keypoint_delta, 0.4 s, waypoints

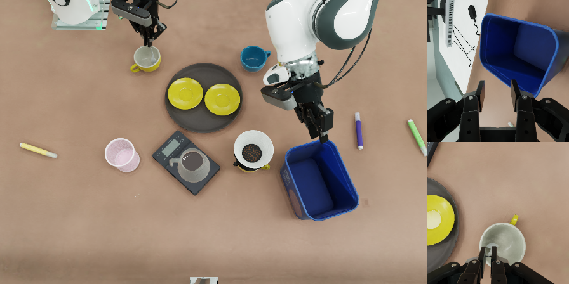R -218 890 652, -12 95 -28, -90 1 44, 11. L 272 774 278, 36 67 -65, -32 75 58, 38. Camera 1038, 0 95 32, 100 0 0

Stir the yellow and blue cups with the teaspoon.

R476500525488500505508500495 L499501500503495497500502502
